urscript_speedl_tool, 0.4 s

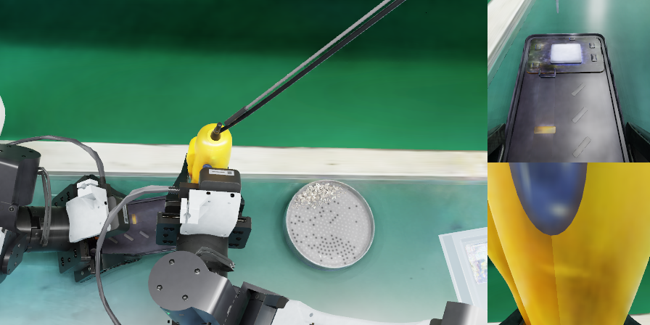R 56 694 263, 2 12 99, 100 -1 -1, 39. L -36 852 227, 85 50 18, 21 0 -98, 80. Camera 865, 14 92 36, 99 -15 0

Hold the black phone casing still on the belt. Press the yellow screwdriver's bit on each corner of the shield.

speedl(in_tool([-0.030, -0.012, 0.003, 0.00, 0.00, -0.01]), a=5) # right
rq_move(255) # right
speedl(in_tool([0.000, 0.000, -0.001, 0.00, 0.00, 0.00]), a=5) # left
rq_move(156) # left
